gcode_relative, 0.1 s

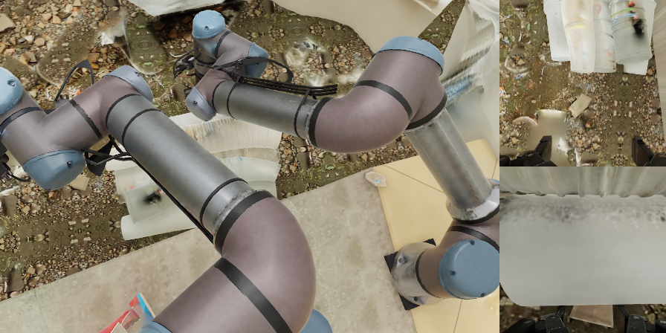R 610 142 20, -31 1 -95, 4 100 0, 54. L 505 551 294, 0 0 -100, -100 9 0, 87. Camera 157 393 1251, 20 -24 -95, -33 -93 16

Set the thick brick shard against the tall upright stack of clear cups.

T1 G91 G1 X0.9 Y-0.4 Z2.1 A0.0 B0.0 C0.0 S67.5
T2 G91 G1 X0.0 Y0.0 Z0.0 A0.0 B0.0 C0.0 S87.6
